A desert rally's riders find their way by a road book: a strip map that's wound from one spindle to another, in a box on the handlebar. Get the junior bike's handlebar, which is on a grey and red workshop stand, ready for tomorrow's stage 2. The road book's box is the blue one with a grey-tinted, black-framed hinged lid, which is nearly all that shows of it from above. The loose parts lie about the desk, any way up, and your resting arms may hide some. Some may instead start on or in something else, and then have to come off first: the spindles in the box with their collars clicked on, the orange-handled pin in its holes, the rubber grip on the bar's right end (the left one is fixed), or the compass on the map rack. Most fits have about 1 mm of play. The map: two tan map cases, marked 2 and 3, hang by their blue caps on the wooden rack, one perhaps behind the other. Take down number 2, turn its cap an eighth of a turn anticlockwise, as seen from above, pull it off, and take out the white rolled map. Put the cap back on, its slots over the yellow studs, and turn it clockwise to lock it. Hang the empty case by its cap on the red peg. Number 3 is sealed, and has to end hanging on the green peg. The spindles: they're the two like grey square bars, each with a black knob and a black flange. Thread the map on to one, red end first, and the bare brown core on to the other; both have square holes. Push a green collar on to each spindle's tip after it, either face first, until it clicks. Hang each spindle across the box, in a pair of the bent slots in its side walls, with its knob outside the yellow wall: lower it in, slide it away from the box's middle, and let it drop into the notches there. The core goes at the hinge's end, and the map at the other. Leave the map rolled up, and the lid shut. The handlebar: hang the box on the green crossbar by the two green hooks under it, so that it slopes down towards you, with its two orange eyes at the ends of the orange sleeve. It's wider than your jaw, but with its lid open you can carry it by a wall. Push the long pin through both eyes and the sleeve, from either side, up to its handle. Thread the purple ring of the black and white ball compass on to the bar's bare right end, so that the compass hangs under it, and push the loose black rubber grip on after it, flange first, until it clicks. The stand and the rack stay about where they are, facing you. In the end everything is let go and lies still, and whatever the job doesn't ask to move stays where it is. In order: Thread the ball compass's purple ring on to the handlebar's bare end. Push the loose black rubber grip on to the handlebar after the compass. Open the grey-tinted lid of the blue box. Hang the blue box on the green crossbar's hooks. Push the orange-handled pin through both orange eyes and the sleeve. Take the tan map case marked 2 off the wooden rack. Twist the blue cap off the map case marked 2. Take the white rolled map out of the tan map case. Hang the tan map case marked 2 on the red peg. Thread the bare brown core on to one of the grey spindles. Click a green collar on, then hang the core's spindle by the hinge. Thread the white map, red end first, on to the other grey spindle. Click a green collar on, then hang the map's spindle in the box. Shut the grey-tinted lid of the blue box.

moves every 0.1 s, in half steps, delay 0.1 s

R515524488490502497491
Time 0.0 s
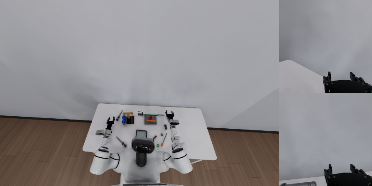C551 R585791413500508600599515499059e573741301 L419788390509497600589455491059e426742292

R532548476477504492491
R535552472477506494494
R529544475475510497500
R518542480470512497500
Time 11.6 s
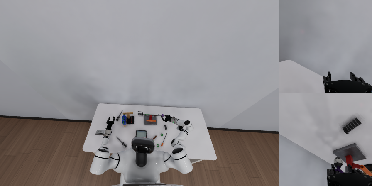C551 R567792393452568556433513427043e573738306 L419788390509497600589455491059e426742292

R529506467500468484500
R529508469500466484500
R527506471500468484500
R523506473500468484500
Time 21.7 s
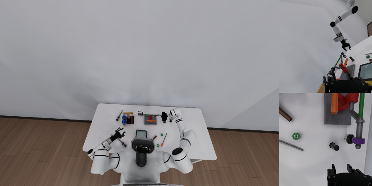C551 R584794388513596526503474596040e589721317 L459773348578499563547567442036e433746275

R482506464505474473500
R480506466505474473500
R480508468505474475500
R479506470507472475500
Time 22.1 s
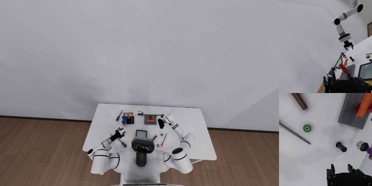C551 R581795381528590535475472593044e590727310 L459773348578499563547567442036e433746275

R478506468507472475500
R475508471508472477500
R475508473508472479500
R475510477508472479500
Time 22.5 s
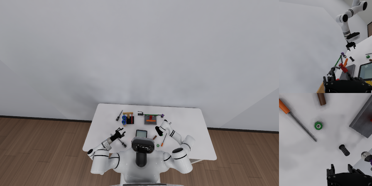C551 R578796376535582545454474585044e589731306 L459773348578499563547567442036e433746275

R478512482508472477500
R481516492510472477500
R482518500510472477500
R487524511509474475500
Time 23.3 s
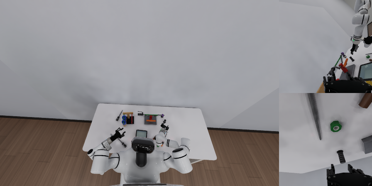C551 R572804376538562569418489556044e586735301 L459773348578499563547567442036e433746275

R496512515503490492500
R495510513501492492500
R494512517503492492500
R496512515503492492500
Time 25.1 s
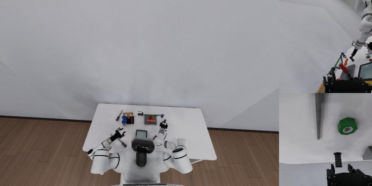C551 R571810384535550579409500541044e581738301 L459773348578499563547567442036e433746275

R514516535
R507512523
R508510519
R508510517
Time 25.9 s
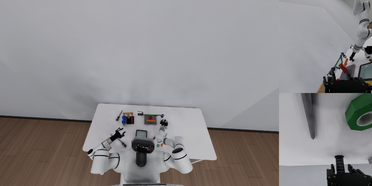C551 R574815393535550579408501540044e576738306 L459773348578499563547567442036e433746275

R505506512
R505506512
R505504506500502500460
R502502502500502500460
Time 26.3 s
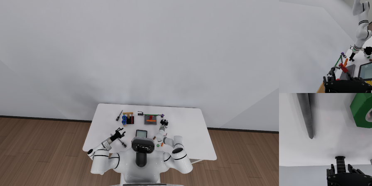C551 R575816395535550579408501540038e575738307 L459773348578499563547567442036e433746275

R500500500500502502469
R500500500500502502478
R502500500500502500478
R502500500500502500478
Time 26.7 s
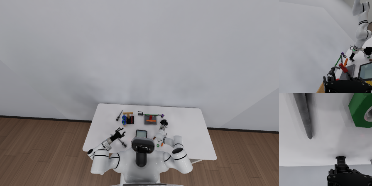C551 R575817396536550579409501541023e575738307 L459773348578499563547567442036e433746275

hold
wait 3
R504474496500502502490 L519516490507508513500
R507450493501502506490 L536530482513516525500
R524454481502510516490 L542536479513520529500
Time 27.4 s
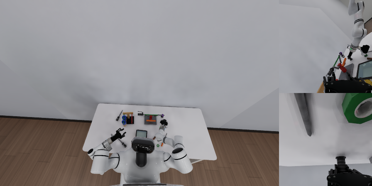C551 R574813395535551579409499541023e577737306 L461775347580501560541572444036e433746275

R545470467501516524490 L542536481515520529500
R548482463497518530490 L542536481515520529500
R550484464497520532490 L542534481515520529500e504500483
R542484479495520531490 L542534481515520531500e506500477
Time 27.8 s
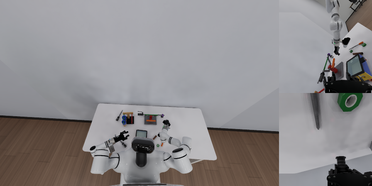C551 R581808389534558574416482551023e590732303 L471783342587513547516584448036e435747275

R537484490491520529490 L534538482515516531500
R529478511491520529490 L536538482517518528500
R524478521491520527490 L542536479515518529500
R515476529491518529490 L540536482515518531500e498498462
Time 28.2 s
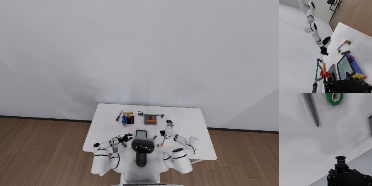C551 R587805387530570565431469566023e598726302 L480790338589527537490590459036e437747271

R509476531491516531490 L532536482517516530500
R509474529493512531490 L528538483517516530500
R507476527497508530490 L536538482515518529500
R506478521499506532490 L536536484515518531500
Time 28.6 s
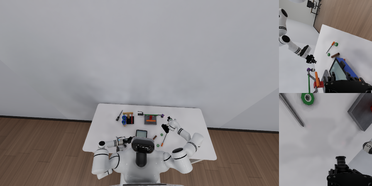C551 R588802392520579557445461574023e602718306 L487797334587540529468590471036e437746265

R506480517499506532490 L533534484517516528500
R509486509500506518490 L517520492510508517500
R507488507502504520490 L502508500503500506500
R495488509503502532490 L496502502e467494492
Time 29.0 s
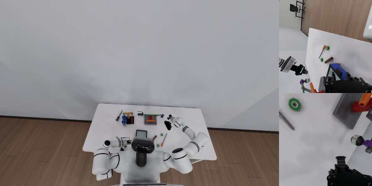C551 R586799395504583556458450576023e607712305 L494803330582552524450585484036e438746261

R503482512504504538490 Le457494493
R503482510504504538490 L488506501
R503482510506504538490 L492504501
R499484508506504538490 Le466494500
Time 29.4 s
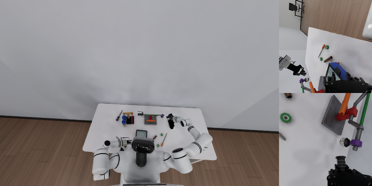C551 R583795397481579558472439574023e610709302 L494803330581553525450585484036e433745260

R498490504504508538490 Le456492499
R491500495500504534490 L492504503
R491504493499502526490
R490500499499502526490 Le462490502
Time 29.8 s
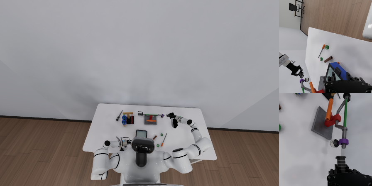C551 R583792399465571562486431571023e609714298 L494803331581553525450585485036e430744260

R488498499501500528490 Le454488503
R488496501501502528490 L492504501
R490500499500502516490
R496502500 L504500498
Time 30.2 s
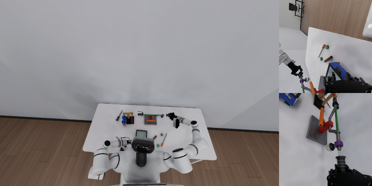C551 R581790400453562563501429570023e604720300 L494803331581553525450585485036e425743260

L504500498
hold
hold
hold
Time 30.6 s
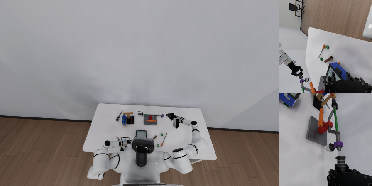C551 R581791400452561563502429570023e604720301 L494803331581553525450585484036e424743260

hold
hold
R486500498
R472500497
R469502495
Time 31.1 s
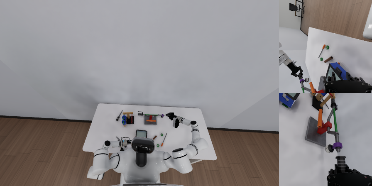C551 R579790400452561563502429570023e604720300 L494803330581553525450585484036e424743260

R475504497
R478504498
R474502499
R470500499
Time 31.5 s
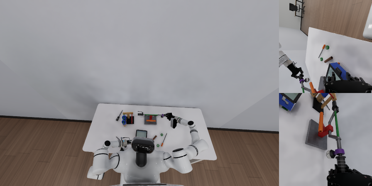C551 R574790400452561563502429571023e604721298 L494803330581552525450585484036e424743260

R470500499
R478500500
R482500500
R482500500
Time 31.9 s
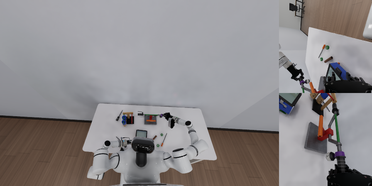C551 R569790400452561563502429570023e604722297 L494803330581552525450585484036e424743260

R482500500
R486500500
R486500500
R484500500
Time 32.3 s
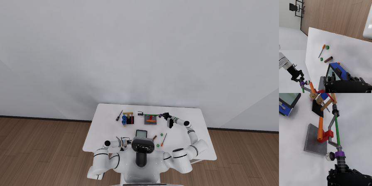C551 R566790400453561563502429570023e604722297 L494803330581552525450585484036e424743260

R484500500
R490500499
R494500499
hold
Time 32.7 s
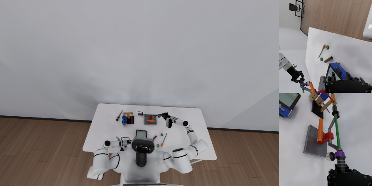C551 R564790400452561563502429570023e604722297 L494803330581552525450585484036e424743260

hold
hold
hold
hold
hold
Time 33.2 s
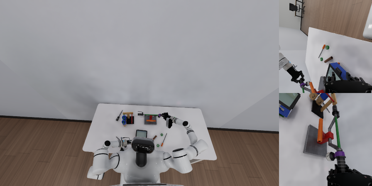C551 R564790400453561563502429570023e604722297 L494803330581552525450585484036e424743260

R498500498500500500514 L521514506
R498500498500500500514 L542530514
R508486485500500500511 L550528515
R527476473 L544520513e497504528
R539470466 L525496509490494497500e476496519
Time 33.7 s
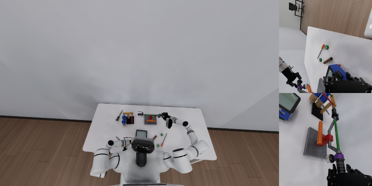C551 R563788398451561563502429570035e606721295 L502808332582552524450585484036e427744263

R541468465 L499476510477486496500
R528480481 L495466511475482495500
R517496494 L501462506473482493500
R508500501 L501462508473482491500e471492509
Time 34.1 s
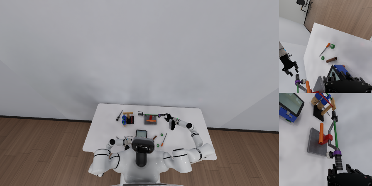C551 R568784392452561563502429570035e610717289 L503804334581553524457582464036e424744265

R508500501 L499462512473484491500e465490516
R508500501 L496462521473482493500
R508500501 L501460524475482493500
R506500501 L503462526475482493500
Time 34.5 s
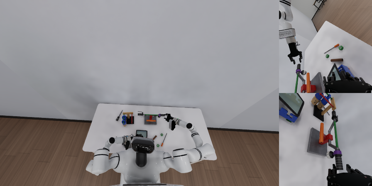C551 R568784392452561563502429571035e610717289 L504797336581553524468575442036e420742267

R504500502 L503462530473482493500e482494534
L504464534473484491500e480494542
L502466538475484493500
L503470542473482493500
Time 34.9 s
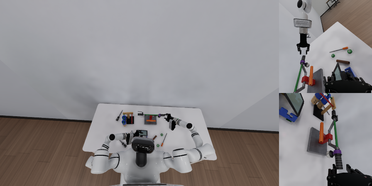C551 R568784392453561563502429570035e610717289 L504789343581553524484560421036e417742274

L506472542473482493500
L507478544473482491500
L509480543473484491500e497492551
L507484546471482491500e495488551
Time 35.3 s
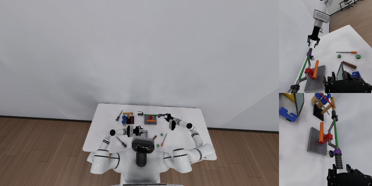C551 R568784392453561563502429570035e610717289 L505784351581553524498544410036e418741281

L505488548473482493500
L505492548473482493500
L507496546473482491500
L508500541471482491500
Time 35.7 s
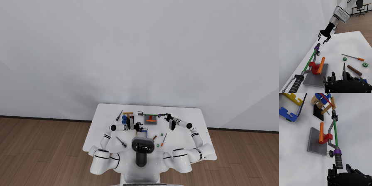C551 R568784392453561563502429570035e610717289 L506782362581553524516520403036e418739292

L508502539471482491500
L508504539473482491500
L508508537471482491500
L508510533471482489500e508484537
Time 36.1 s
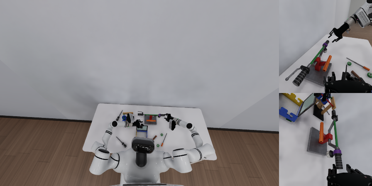C551 R568784392453561563502429570035e610717289 L506783370581554524531497405036e422738299

L507512531471482489500e508484535
L504514534471480491500
L504514534471480493500
L507516527471480491500
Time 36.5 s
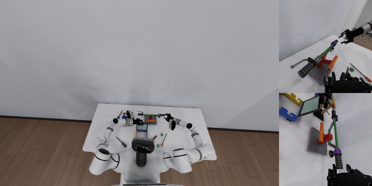C551 R568784392453561563502429570035e610717289 L507787377581553524543473414036e424735306

L507516525471480491500
L508518521469482489500
L509518523471482489500
L493502507483490494500
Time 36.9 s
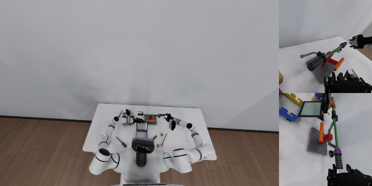C551 R568784392453561563502429570035e610717289 L507791382581553525553452429036e428733311

L481484492
L473482491
L479494494
L483496494
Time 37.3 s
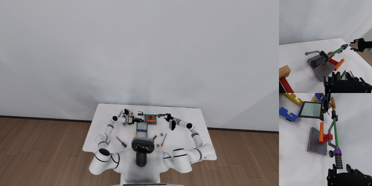C551 R568784392453561563502429570035e610717289 L505788382582553524553448433036e426732311

L485492492
L483494494e477494496
L485496494e478494498
L482492500
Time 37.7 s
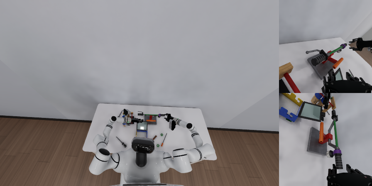C551 R568784392453561563502429570035e610717289 L502787381582553524553448433036e423732310

L484492498
L487494495
L493498495
L498500496
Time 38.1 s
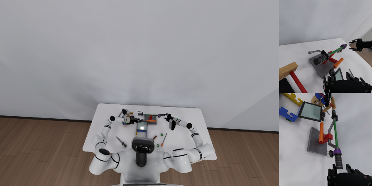C551 R568784392453561563502429570035e610717289 L500785381581553524553448433036e421731309

hold
hold
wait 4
R495510472495490490492 L498500478505510508482
R490522445488480479492 L497500458510522515482
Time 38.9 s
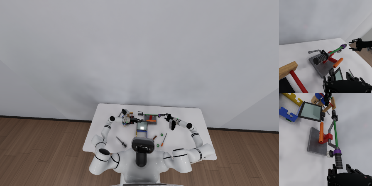C551 R568784392453561563502429570035e610717289 L499785380581553524553448433036e420732309

R493518454490484485495 L497500470509516511489
R494514458494482485500 L497500472509516511500
R490522443490478479500 L496502460512522515500
R491518453490484485500 L497498472509516511500
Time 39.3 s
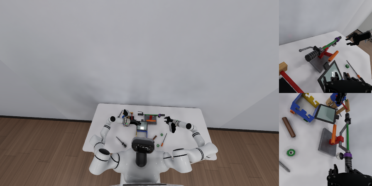C551 R567788382454572552483435575028e613712289 L499786372579559516547459422019e417730308

R494512458492484485500 L495502472509516511500
R490522443490478479500 L497504458512522515500
R489516457492482485500 L499502470507516511500
R492512461492484485500 L497506472509516511500
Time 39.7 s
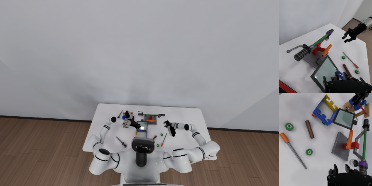C551 R565793371458581541467444576028e615707290 L499786364575565510539468414019e415729308

R490520443490478479500 L496512460514522515500
R489516455492482485500 L499508470509516509500
R492514459492484485500 L497514472509516511500
R492522443488478479500 L496522460512524517500
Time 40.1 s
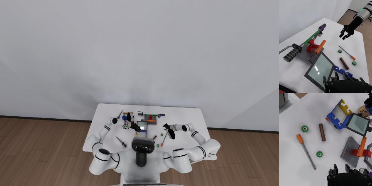C551 R564796363462587532454452574028e616704291 L499788358571570506531476408019e413729307

R489516455490482485500 L499514470507518511500
R490512461492484485500 L499516474509516509500e503506494
R490520443490478479500 L498526462514522515500e505510491
R489516455493482487500 L502522466507516509500
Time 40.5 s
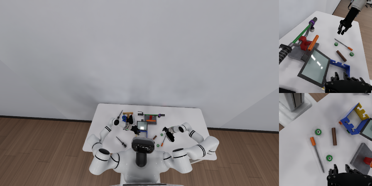C551 R563800352472594521438466571028e615702295 L498793350563577501518486403019e413729307

R488514461493482487500 L503522470509516509500
R488522443488478479500 L500534460514522515500
R485514455493482487500 L503522468507518509500
R484512465495484488500 L503518475507514507500
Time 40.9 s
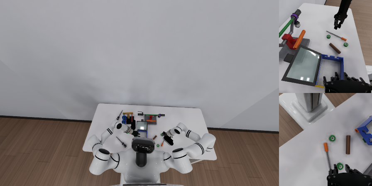C551 R562804342481598511427478565028e614703299 L497798343557582498506494400019e414730306

R491518457490484485500 L501524472509516511500
R485516453491482487500 L505522469509518509500
R487508477495488492500 L502512486507510505500
R490508479495490494500 L504502496
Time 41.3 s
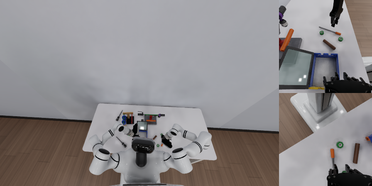C551 R561807335490599505419488558028e611705304 L497803337551586497496499400019e414731306

R493508477495492492500
R493508475495492492500
R492506481497492494500
R494506483497492494500
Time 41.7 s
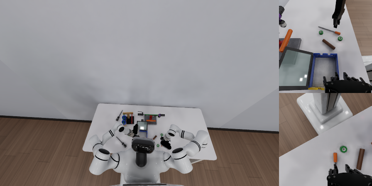C551 R560808330495600502416495554028e608707307 L497803337550587497494500400019e415731306

R494506483495492494500
R494506485496494496500
R494506485498494496500
R499504488498496496500
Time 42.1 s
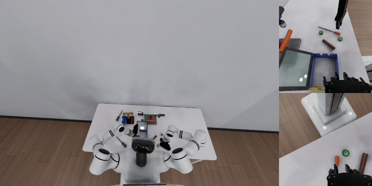C551 R559809328497600499414498550028e606709308 L498803337550587497494500400019e415731306

R495500494e495496511
R498500498
hold
hold
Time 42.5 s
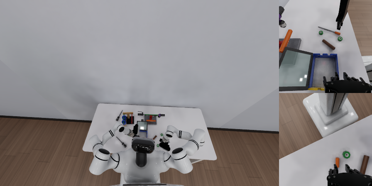C551 R558810326499600498413500549028e605709310 L498803337550587497494500400019e415731306

hold
R502522500 L510520499
R500540500 L518538500
R496542496496502502500 L520538498500500498500
R494528497 L514524498
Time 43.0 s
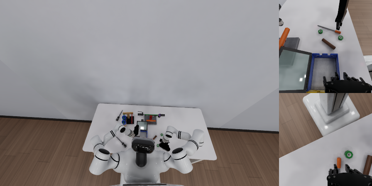C551 R559814327499600498413500549028e604711309 L500808336550587497494500400019e417732305

R496522498 L512520499
R495522494 L512520501
R497520494 L510518501
R498516496 L510514501
